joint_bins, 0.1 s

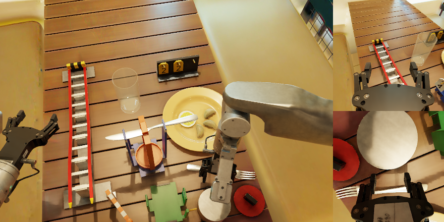R joints 78 36 -99 -98 2 -10 78, 312 -94 40, -26 9 -96, 35 94 0, 51. L joints 5 15 -29 -125 -5 50 -46, 466 311 237, 91 -29 -29, -30 -95 1, 70. Camera 113 78 809, 49 -9 -87, -18 -98 0

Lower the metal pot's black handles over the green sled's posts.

136 125 117 127 131 127 121 190 128 128 128 128 128 128 128 255
